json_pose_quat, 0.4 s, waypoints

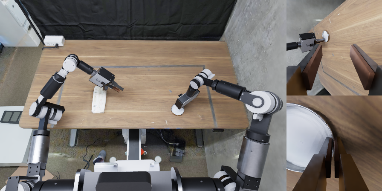R 496 -332 15, 0 1 -100, 57 -82 0, 3. L 524 71 201, -27 -75 -60, 19 57 -80, 35. Camera 43 -45 1098, 44 -2 -90, -1 -100 2
{"right": {"position": [0.496, -0.332, 0.015], "rotation": [0.003, -0.954, -0.301, -0.001], "gripper": 0.003}, "left": {"position": [0.524, 0.071, 0.201], "rotation": [0.077, -0.147, -0.882, 0.441], "gripper": 0.035}}

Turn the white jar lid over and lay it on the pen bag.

{"right": {"rotation": [0.002, -0.953, -0.302, -0.001], "gripper": 0.000}, "left": {"position": [0.525, 0.064, 0.207], "rotation": [0.082, -0.155, -0.872, 0.456], "gripper": 0.036}}
